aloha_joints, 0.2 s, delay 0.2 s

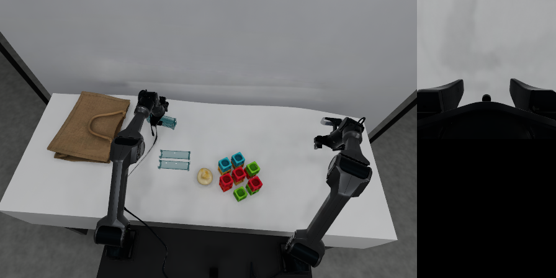R joints -29 129 -97 7 54 -25, 442 -483 133, 17 -1 -99, 5 100 0, 69. L joints -3 153 -133 -3 58 -79, 579 260 78, 27 -6 -96, -94 21 -28, 67. Camera -121 2 1101, 50 2 -86, 7 -100 2
[-0.054, 2.674, -2.316, -0.052, 1.020, -1.372, 0.67, -0.507, 2.247, -1.690, 0.117, 0.934, -0.440, 0.69]

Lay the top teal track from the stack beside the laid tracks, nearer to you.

[-0.058, 2.760, -2.432, -0.042, 1.064, -1.382, 0.68, -0.507, 2.247, -1.690, 0.117, 0.934, -0.440, 0.70]
